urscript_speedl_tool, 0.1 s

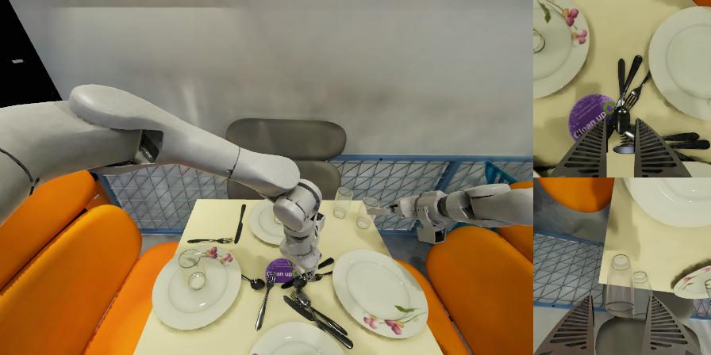R 419 546 570, -17 69 70, -97 0 -24, 91. L 109 613 370, 14 98 16, 77 0 -63, 45. Base. Camera 692, 0 58 81, 100 0 0

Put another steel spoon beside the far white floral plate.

speedl(in_tool([0.000, 0.000, 0.000, 0.00, 0.00, 0.00]), a=5) # right
rq_move(59) # right
speedl(in_tool([-0.024, -0.009, 0.135, 0.00, 0.00, 0.00]), a=5) # left
rq_move(145) # left
set_base([0.000, 0.000, 0.00])
